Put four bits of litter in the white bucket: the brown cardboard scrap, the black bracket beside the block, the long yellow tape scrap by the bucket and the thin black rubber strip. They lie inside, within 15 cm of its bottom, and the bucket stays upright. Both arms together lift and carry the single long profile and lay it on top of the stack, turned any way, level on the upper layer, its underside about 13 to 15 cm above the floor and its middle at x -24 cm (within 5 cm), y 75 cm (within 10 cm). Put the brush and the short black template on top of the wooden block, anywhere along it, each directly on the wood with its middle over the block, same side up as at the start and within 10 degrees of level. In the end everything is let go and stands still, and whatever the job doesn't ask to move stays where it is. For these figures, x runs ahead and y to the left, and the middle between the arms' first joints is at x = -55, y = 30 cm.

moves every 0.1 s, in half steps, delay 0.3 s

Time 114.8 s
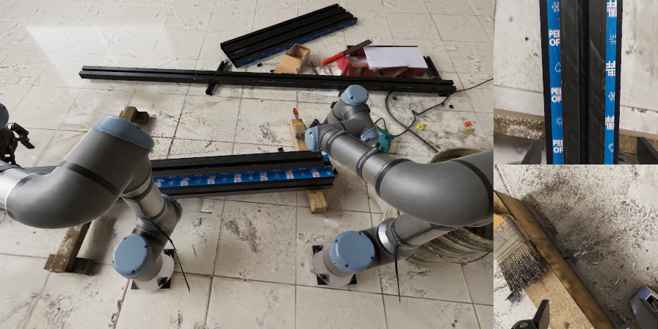C558 R574733413487599511582517445082 L315687367500600500493500600087

R550534426466560508500
R532526454478538505500
R519518471486522503500
R511510485492512502500
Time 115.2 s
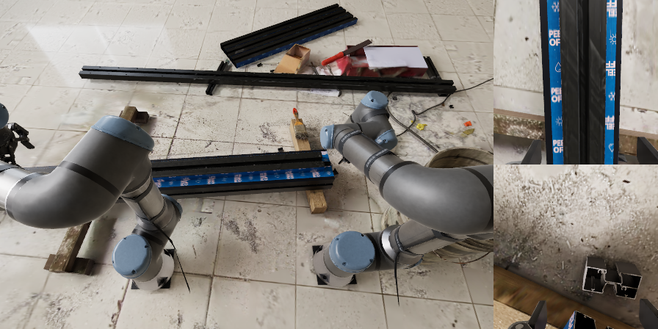C558 R584737399480598496551507414086 L315687367500600500493500600087

R504506492496506500500
R502504496
hold
hold
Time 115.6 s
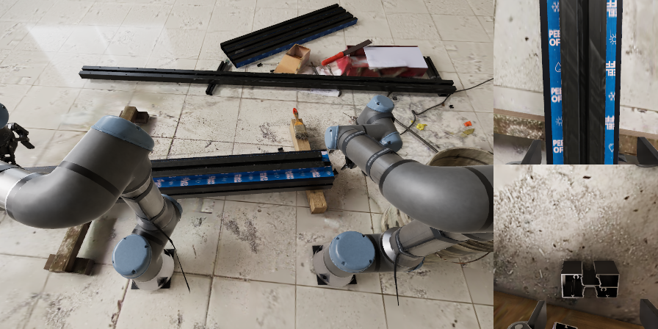C558 R587740395478597491540501408086 L315687367500600500493500600087

hold
hold
hold
R498508500
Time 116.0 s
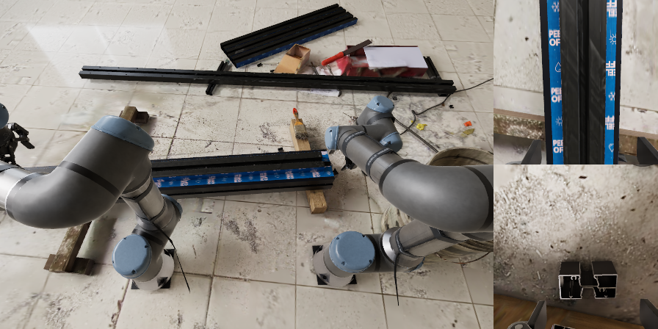C558 R588740394478597491539500408086 L315687367500600500493500600087

R496516500
R492538498
R488556495
R484574495
R480584493
R480578495
R482570495
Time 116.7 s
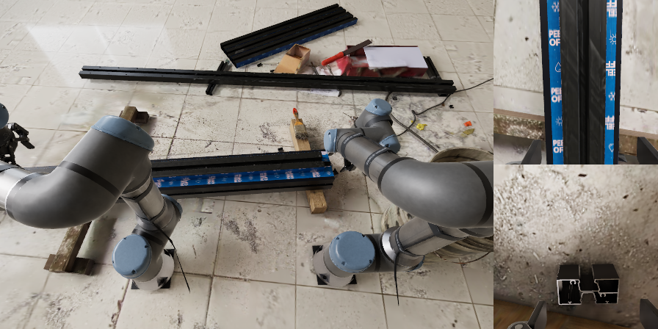C558 R587744394478597491539500408086 L315687367500600500493500600087

R486550495
R490534498
R494520498
R496510500
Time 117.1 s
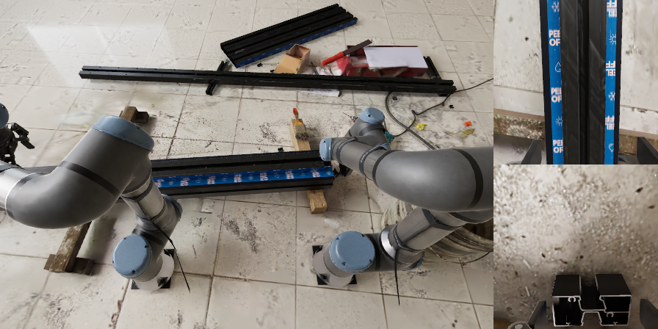C558 R585753393478597491539500408086 L315687367500600500493500600087

R496506500500498502460
R496502500500498502460
R498500500500498502460
hold
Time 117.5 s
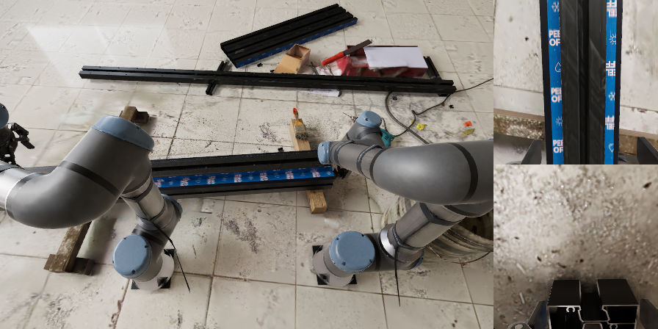C558 R584757393478597491539500408086 L315687367500600500493500600087

R500498502500500500460
R500498500500500500460
R502498500500502500460
R506486504500502500460
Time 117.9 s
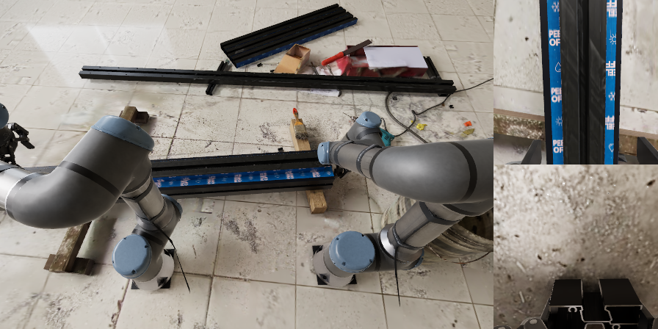C558 R584757393477597490539500408071 L315687367500600500493500600087

R512474507
R521444519500496498490
R530418532502492498490
R525398559502472496490
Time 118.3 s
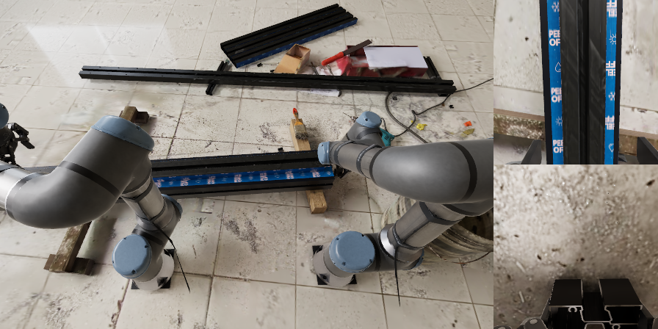C558 R584757393477597490539500408071 L315687367500600500493500600087

R516386585504456496490
R483394605504430496490
R452408618504408496490
R411426606502390496490
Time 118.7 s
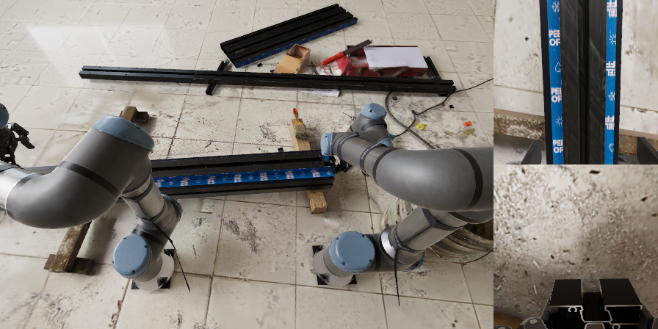C558 R587748397478597490543500410071 L315687367500600500493500600087

R381438588500378496490
R363460557498380498490
R352480531496384500490
R369508509494404502490
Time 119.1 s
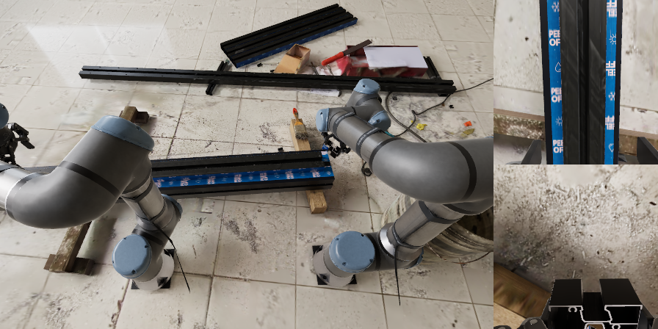C558 R582737410484598485571500430071 L315687367500600500493500600087

R390530496494424502490
R424542494496448502490
R452548494498468502490
R472540497500482500490
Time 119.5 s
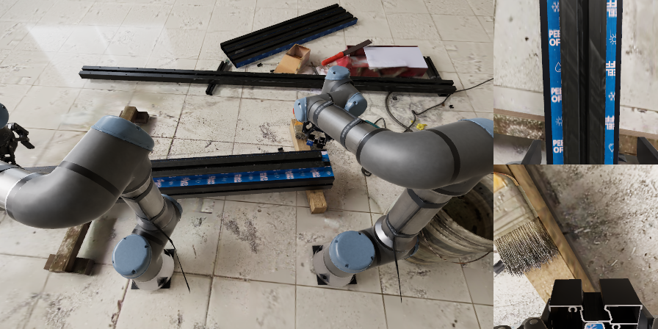C558 R566734415493597478595500470071 L315687367500600500493500600087

R486532497500492500490
R494520498
R498512500
R498508500
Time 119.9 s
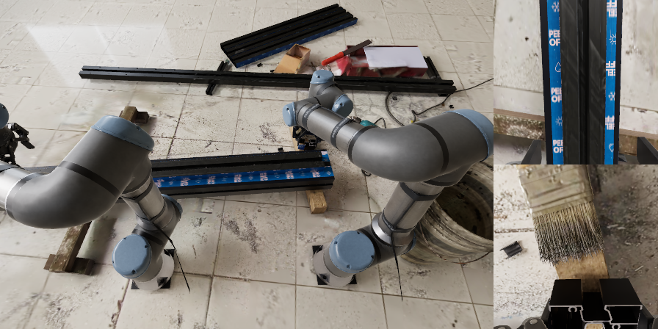C558 R559739414497597476599500486071 L315687367500600500493500600087

R498504500
hold
hold
hold
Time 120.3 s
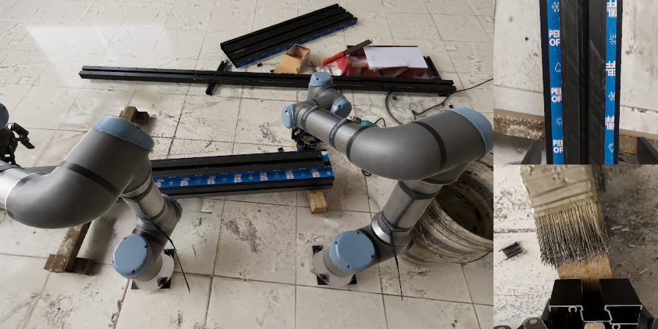C558 R558740414497597476599500487071 L315687367500600500493500600087

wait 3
R502500500500500500517
R502500500500500500517
R502488500500500500517
R500476502500500500517
R496446506500502500516
